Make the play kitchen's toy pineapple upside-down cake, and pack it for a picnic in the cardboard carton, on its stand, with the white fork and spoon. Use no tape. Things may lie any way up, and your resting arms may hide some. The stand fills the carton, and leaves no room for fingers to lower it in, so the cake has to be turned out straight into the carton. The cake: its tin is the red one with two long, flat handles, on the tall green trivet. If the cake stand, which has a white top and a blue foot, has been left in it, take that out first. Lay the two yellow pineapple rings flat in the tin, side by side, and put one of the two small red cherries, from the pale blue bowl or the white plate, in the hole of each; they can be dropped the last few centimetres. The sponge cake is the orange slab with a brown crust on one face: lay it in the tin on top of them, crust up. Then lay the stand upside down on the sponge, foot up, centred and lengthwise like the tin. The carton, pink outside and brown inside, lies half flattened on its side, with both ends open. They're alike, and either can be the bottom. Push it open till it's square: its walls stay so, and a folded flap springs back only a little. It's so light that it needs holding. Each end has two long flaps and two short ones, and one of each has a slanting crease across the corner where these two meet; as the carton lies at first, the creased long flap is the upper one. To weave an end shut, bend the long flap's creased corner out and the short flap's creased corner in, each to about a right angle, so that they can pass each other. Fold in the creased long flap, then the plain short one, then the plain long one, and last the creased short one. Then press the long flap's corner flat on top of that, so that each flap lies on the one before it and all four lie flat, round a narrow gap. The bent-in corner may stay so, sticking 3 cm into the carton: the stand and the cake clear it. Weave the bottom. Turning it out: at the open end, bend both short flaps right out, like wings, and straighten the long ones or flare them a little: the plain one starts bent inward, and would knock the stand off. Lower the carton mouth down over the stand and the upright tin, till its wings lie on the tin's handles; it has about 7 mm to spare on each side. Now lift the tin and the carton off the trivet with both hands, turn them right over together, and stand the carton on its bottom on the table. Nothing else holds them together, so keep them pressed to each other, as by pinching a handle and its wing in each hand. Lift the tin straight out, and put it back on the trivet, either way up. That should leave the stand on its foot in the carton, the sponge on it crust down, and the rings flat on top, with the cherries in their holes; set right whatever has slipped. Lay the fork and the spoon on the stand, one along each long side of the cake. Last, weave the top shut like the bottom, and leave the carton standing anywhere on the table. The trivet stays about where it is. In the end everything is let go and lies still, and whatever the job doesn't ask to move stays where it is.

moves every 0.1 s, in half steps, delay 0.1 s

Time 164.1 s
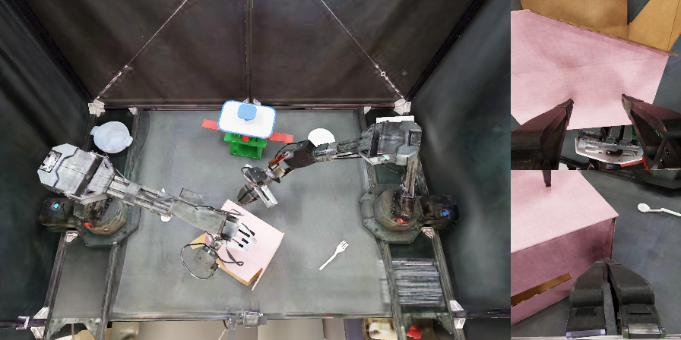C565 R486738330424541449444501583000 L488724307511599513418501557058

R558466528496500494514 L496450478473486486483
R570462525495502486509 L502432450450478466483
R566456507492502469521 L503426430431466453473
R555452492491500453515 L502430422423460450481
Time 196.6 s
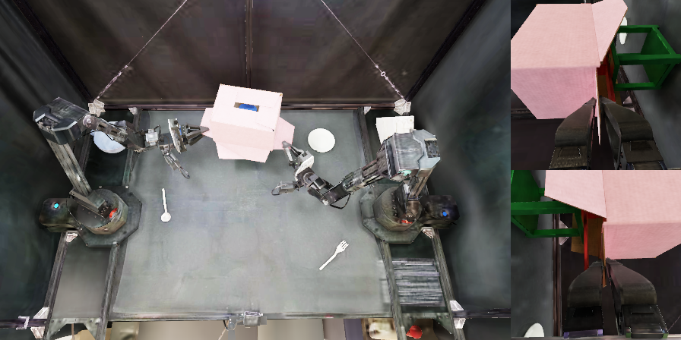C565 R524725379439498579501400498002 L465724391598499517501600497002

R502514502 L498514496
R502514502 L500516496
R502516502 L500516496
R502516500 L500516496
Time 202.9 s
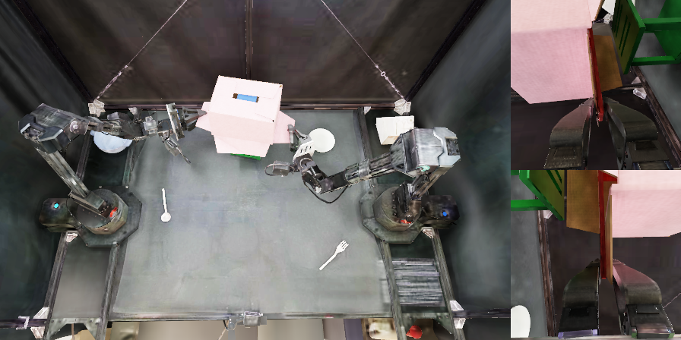C565 R528715389458504591499400504007 L463715402596503527498600497008

R491438489475500508493 L495428492480500503492
R491450483469500510493 L497440486474502504492
R491458479467500510493 L497448482472502502492
R492466475465500511493 L498456478470500504492
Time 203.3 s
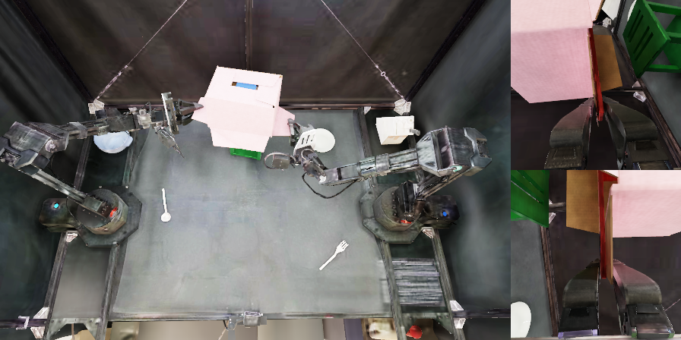C565 R527706387458517589503402520007 L462707401596511526495598480008

R492472471465498511493 L500460474470500504492
R494476469465498511493 L500466472470500504492
R492478467465498511493 L500470472470500504492
R493482463463500511493 L500472470470502504492
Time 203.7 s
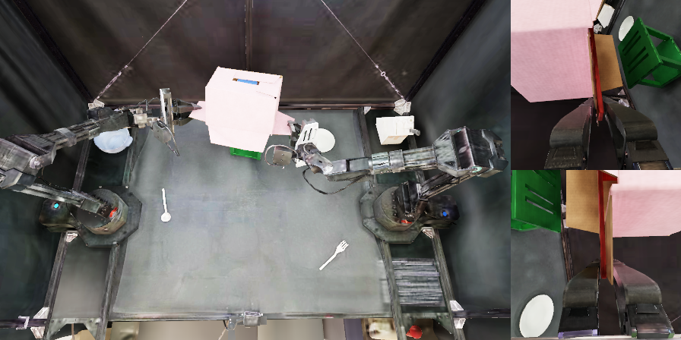C565 R527703383457534584508409541007 L461703396595520524491591459008

R493486461463500511493 L502476468468502506492
R493488461463500511493 L502480466468502506492
R495488460463498511493 L502480466468500506492
R495490458461498511493 L503482464466502505492
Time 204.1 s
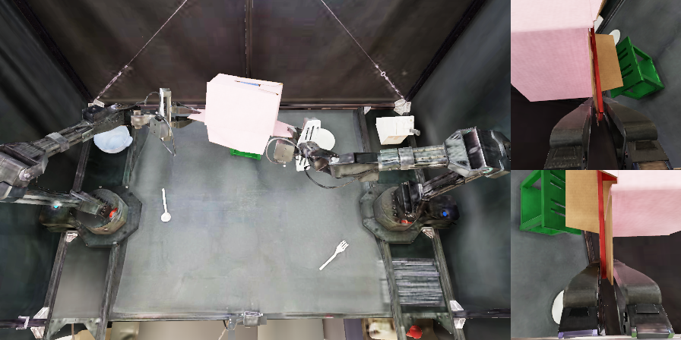C565 R526703376455550574513422561007 L460702390594530518487578439008

R495490458459498511493 L503482462466502505492
R495490456457498511493 L503484460464502505492
R495488454457500513493 L503482458462500505492
R494488449457500513493 L503484456459500507492
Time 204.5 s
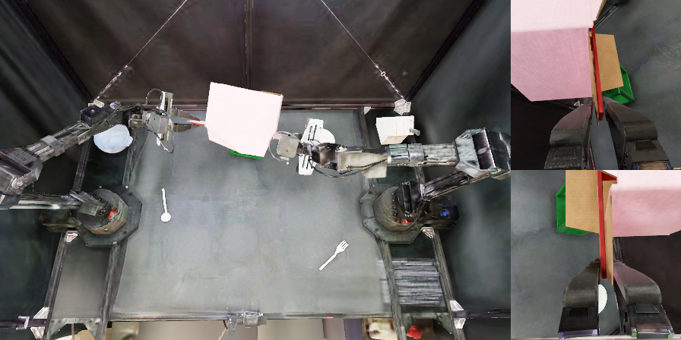C565 R526703369452565559517441579007 L461703383592538510484559421008

R496488450455500513493 L505482454459502507492
R498488448453498513493 L505482452457502507492
R496488448451498514493 L505484452455502507492
R496488446451498514493 L508484450455502507492
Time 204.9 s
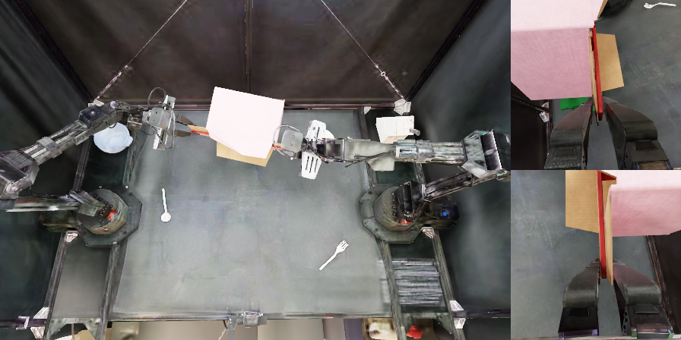C565 R526703359448576539521467592007 L461702374589545498481533408008

R498488446451498514493 L508484448455502507492
R498486446451498514493 L508484446453500507492
R498486446451498514493 L508484446453500507492
R500486446451498514493 L508484444454498505492
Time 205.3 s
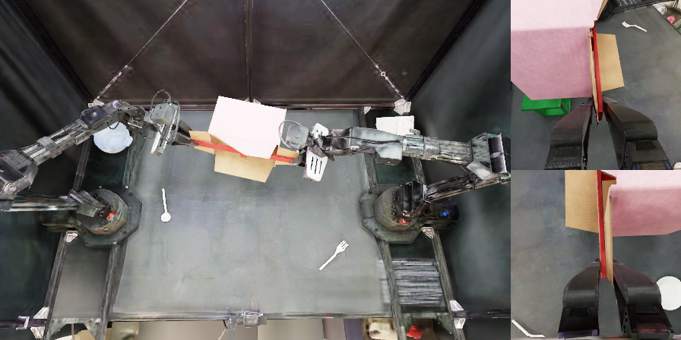C565 R527703350443581515522498598007 L461702365586548484481502402008

R502486448451498514493 L510486443454498505492
R502488448449496514493 L510486441454498505492
R500488450449496514493 L511488439452496504492
R502490450449496512493 L509488436452494504492
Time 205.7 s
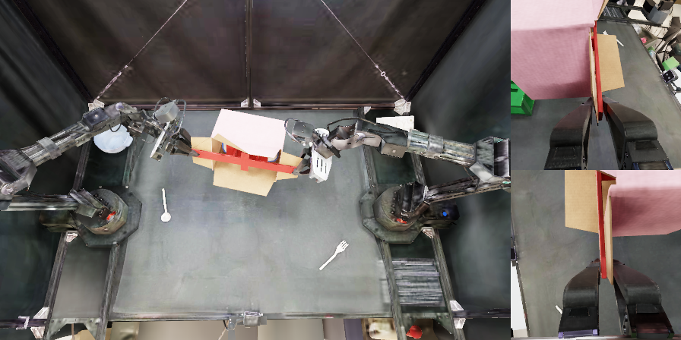C565 R528702342438578490519527594007 L462702355584547473485473405008

R502488450447496512493 L509490434450494502492
R504488452447494512493 L511490435450494502492
R503488454447494512493 L511490437450494502492
R501490456447494510493 L511494437450492502492
